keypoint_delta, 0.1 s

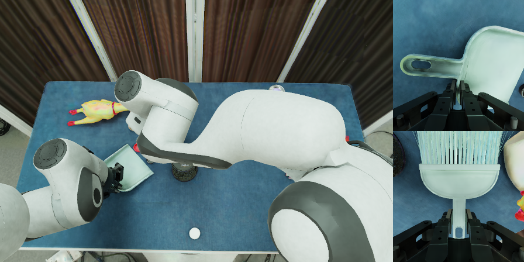R -84 807 371, 21 96 20, -70 0 71, 19. L -256 836 154, 12 99 -2, 57 -5 82, 6. Camera 873, -1 93 38, 100 1 0

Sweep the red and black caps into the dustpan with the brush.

R488497485489500513516500487 L500502500496500495503500505
